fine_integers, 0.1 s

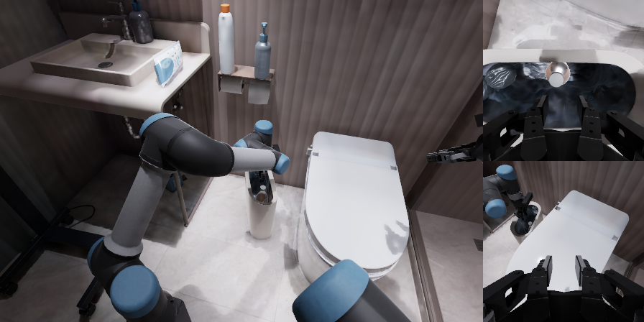R 425 -347 798, 56 39 -73, 57 -82 0, 30. L 686 152 328, 0 -2 -100, -93 -37 1, 36. Camera -196 -1 1234, 71 21 -67, 28 -96 0
42457,-34715,79758,-26035,-8190,-10326,2969,68559,15168,32835,25852,-17551,88,3649

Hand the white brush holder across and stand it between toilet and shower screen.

42465,-34735,79752,-26030,-8172,-10337,2967,61421,10336,35769,25493,-16710,2086,2680
